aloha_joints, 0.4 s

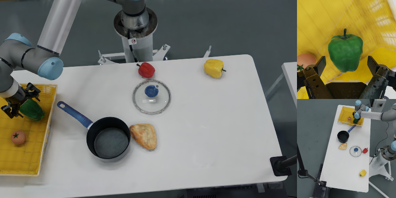R joints 91 -123 -82 -65 90 103, 688 -127 81, 0 0 -100, -98 20 1, 87. Camera 841 521 1020, -39 -21 -90, -44 90 -2
[1.582, -2.155, -1.436, -1.129, 1.568, 1.791, 0.99]

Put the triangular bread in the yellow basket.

[1.583, -2.118, -1.392, -1.203, 1.568, 1.792, 1.00]
